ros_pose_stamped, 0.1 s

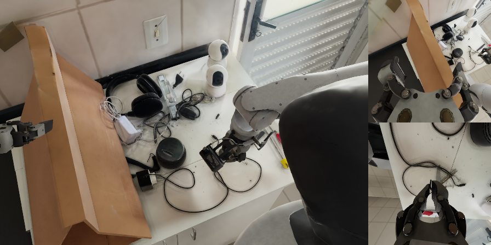R 373 -28 69, -3 20 -98, 98 19 1, 4. L 455 441 415, 73 -31 -61, -40 -92 -1, 121. Camera -1 261 956, 52 -20 -83, -36 -93 0
right_pose: {position: {x: 0.3726, y: -0.0278, z: 0.0693}, orientation: {x: -0.635, y: -0.766, z: -0.066, w: 0.075}}
right_gripper: {position: 0.0036}
left_pose: {position: {x: 0.4548, y: 0.4412, z: 0.4152}, orientation: {x: 0.879, y: -0.186, z: 0.431, w: 0.085}}
left_gripper: {position: 0.1206}

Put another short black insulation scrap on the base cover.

right_pose: {position: {x: 0.3965, y: -0.0009, z: 0.0744}, orientation: {x: -0.673, y: -0.732, z: -0.075, w: 0.071}}
right_gripper: {position: 0.0000}
